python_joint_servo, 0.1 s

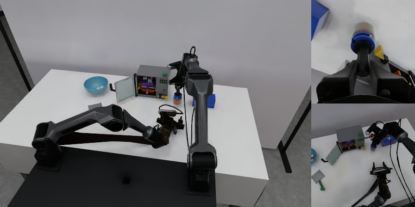R joints 4 136 -114 12 58 -33, 523 -173 141, 27 20 -94, -59 81 0, 19. L joints -70 165 -111 -73 -60 41, 382 -171 43, 96 -19 -22, 19 98 0, 67. Camera -498 -229 888, 75 13 -65, 18 -98 0
right.servo_j([0.077, 2.368, -1.986, 0.203, 1.010, -0.570])
right.gripper.move(0.019)
left.servo_j([-1.221, 2.886, -1.942, -1.275, -1.055, 0.724])
left.gripper.move(0.067)

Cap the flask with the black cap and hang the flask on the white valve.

right.servo_j([0.074, 2.416, -2.075, 0.199, 1.038, -0.561])
right.gripper.move(0.000)
